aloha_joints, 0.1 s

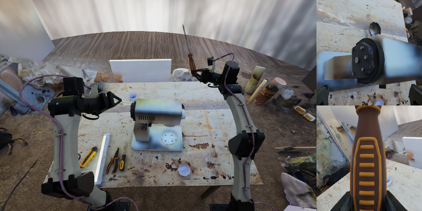R joints 4 134 146 -17 -53 20, 589 -135 443, 54 84 -4, 76 -51 -40, 28. L joints 9 92 120 -77 37 -14, 366 269 427, 62 -50 -60, -7 -80 59, 75. Camera -86 46 924, 66 2 -75, 2 -100 -1
[0.166, 1.605, 2.099, -1.344, 0.644, -0.239, 0.84, 0.070, 2.331, 2.550, -0.297, -0.933, 0.353, 0.31]

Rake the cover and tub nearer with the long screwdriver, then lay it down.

[0.121, 1.631, 2.087, -1.134, 0.765, -0.424, 0.84, 0.099, 2.318, 2.510, -0.204, -0.968, 0.541, 0.00]
